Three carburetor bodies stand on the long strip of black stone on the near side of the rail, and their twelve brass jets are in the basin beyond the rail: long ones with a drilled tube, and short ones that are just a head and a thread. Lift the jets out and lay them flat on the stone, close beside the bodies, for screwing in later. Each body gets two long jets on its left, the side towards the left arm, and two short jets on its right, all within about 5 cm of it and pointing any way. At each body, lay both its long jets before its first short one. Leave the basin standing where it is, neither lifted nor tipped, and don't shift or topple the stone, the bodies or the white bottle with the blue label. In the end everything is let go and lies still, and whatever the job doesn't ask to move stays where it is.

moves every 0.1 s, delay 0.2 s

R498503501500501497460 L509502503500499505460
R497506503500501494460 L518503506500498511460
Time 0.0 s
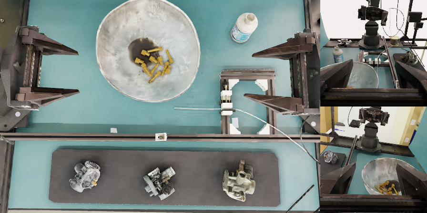C580 R540632286400501498498495600068 L458633286600499499499499400067

R495508503499501491471 L527503510501496516471
R494506505500502490490 L531503514501495518490
R494505506500502489500 L533505516501495519500
R495506506500502489500 L534506517501495520500
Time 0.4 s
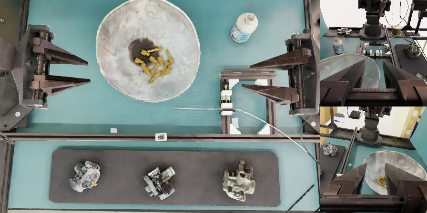C580 R539636286401510499498495600028 L463636287599514500501499400027

R496505506499502489500 L532508519501495521500
R496505506499502489500 L531508520500495520500
R497505506499502489500 L529509521500495520500
R498505506499502489500 L528510522499495520500
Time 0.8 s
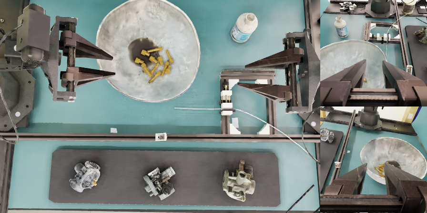C580 R538640288403525501499495600027 L473642292591540505506500400026

R499504505499502489500 L525511523499495520500
R500503504498502489500 L523511524499495519500
R501503505499502489500 L521512524499495519500
R502503504499502489500 L519513525498495519500
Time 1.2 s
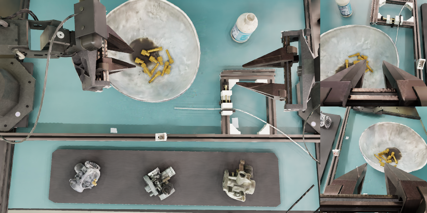C580 R538644289408540502501496600027 L482649298577564509511500401026

R503503504499502489500 L517513526498495519500
R503502504499502489500 L515513526498495519500
R504501504498501489500 L512513526497496519500
R505501504498501489500 L510513527497496519500
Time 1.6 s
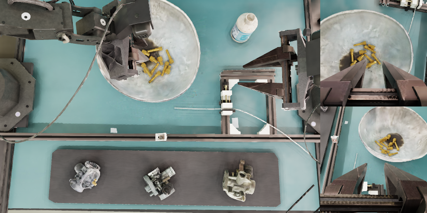C580 R540647290416554503501496600027 L487657305556582510516501401026

R506500503498502489500 L508513527496495519500
R507500502498501489500 L507514527496495518500
R508499502499501489500 L504514526496496518500
R508499502498501489500 L502513526496496518500
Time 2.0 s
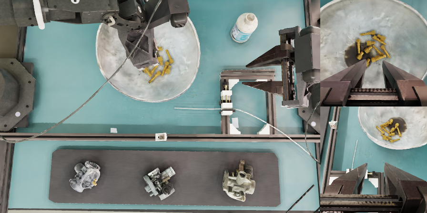C580 R542650291424565503502498600027 L490665312535593508520501402026

R508498501498501489500 L500516524496496516500
R509498501498501489500 L499518522496496514500
R509497501499500490500 L499520516497497509500
R508496501499500492500 L500516512499498503500
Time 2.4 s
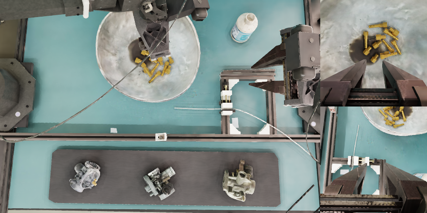C580 R547652291437577501502500600027 L490675319507600502525500403026

R507495501499501494500 L502511508
R503494501499501497500 L502502506
R502494501499500498500 L499501505
R502494501499500498500 L499502504
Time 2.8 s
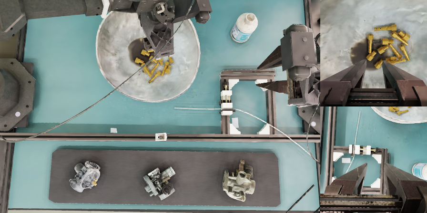C580 R550653291446584500502501600027 L490684322501600500527500404026

R502495501499501498500 L499502504
R501494500499501498500 L499500504
R501494500 L498500504
R501494500500500499500 L499499504
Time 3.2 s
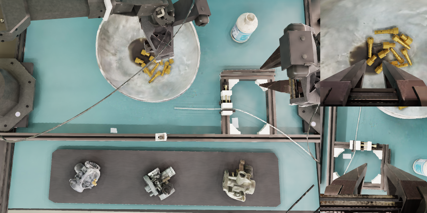C580 R552653291449586499502502600027 L490688322501600500527500404026

R501494500500500499500 L499499504
R500494501500501499500 L499498504
R499494501 L499495504
R498494501 L499492504
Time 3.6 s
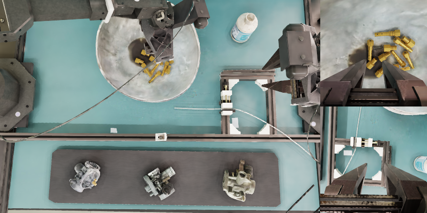C580 R553653291452588499502502600027 L490691322501600500527500404026

R498494501 L499491504
R498494500 L499490504
R499495500 L499491504
R499497500 L500490503
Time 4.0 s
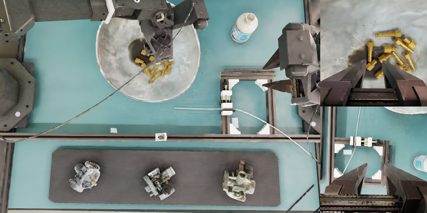C580 R553652291453588499503502600027 L490692322501600500527500404026

L500492502
L501495501
L501498500
hold
